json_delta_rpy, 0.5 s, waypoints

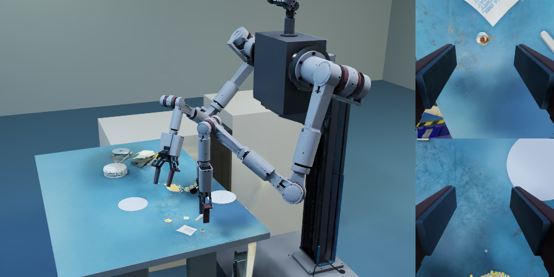R 527 24 83, 34 32 -88, 68 -74 -1, 50. L 448 279 59, 0 0 -100, -13 -99 0, 54. Camera 945 1676 883, -32 -88 -34, -94 34 0

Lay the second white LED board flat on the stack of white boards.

{"right": {"position": {"x": 126.1, "y": -8.9, "z": -43.5}, "rotation": {"roll": 4.3, "pitch": -5.6, "yaw": 9.8}}, "left": {"position": {"x": 0.0, "y": 0.1, "z": 0.0}, "rotation": {"roll": 0.1, "pitch": 0.1, "yaw": 0.1}, "grip": 0.71}}
